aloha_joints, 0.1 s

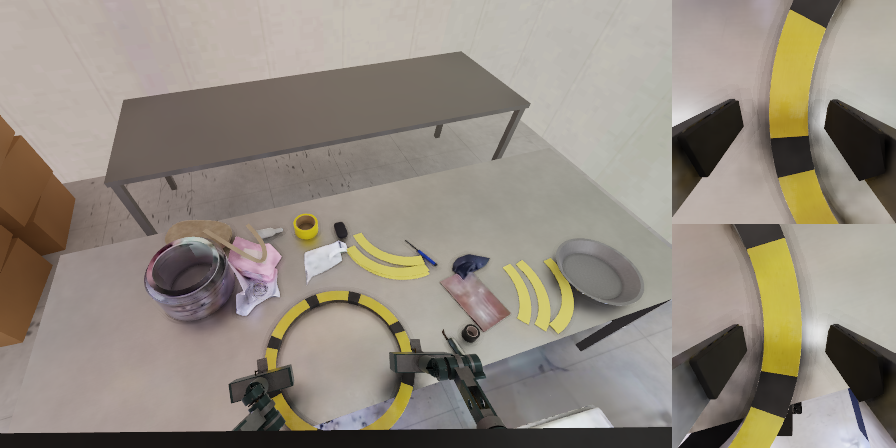R joints -104 99 89 -75 -13 39 6, 413 -223 44, 37 0 -93, 0 -100 0, 65. L joints -69 -109 117 -68 53 48 -65, 365 197 44, 36 9 -93, 25 -97 0, 65. Torso joints 392. Base. Camera 109 -1 1034, 64 0 -77, -1 -100 0
[-1.207, -1.900, 2.043, -1.187, 0.917, 0.842, -1.131, 0.82, -1.822, 1.732, 1.552, -1.301, -0.223, 0.680, 0.096, 0.81, 0.392, 0.000, 0.000, 0.000]

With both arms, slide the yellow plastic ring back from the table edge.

[-1.216, -1.894, 2.049, -1.168, 0.917, 0.842, -1.146, 0.81, -1.817, 1.729, 1.548, -1.284, -0.223, 0.669, 0.103, 0.81, 0.392, 0.000, 0.000, 0.000]
